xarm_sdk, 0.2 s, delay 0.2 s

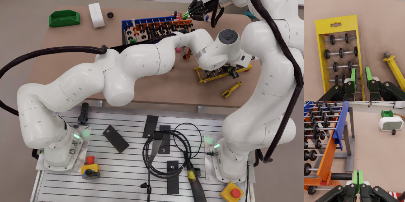R 595 -151 148, -24 86 -44, 96 27 -1, 0. L 351 -399 38, 13 -34 -93, -94 -34 -1, 18. Camera -258 -27 1010, 40 1 -92, 6 -100 1
right.set_servo_cartesian([594.6, -150.8, 148.0, -179.1, -63.8, 104.8])
right.set_gripper_position(1)
left.set_servo_cartesian([350.9, -399.4, 37.5, -179.7, -21.5, -70.5])
left.set_gripper_position(180)

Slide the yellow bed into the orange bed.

right.set_servo_cartesian([594.7, -150.8, 148.0, -179.1, -63.7, 104.8])
right.set_gripper_position(0)
left.set_servo_cartesian([352.1, -400.5, 30.7, -179.7, -21.9, -70.6])
left.set_gripper_position(161)
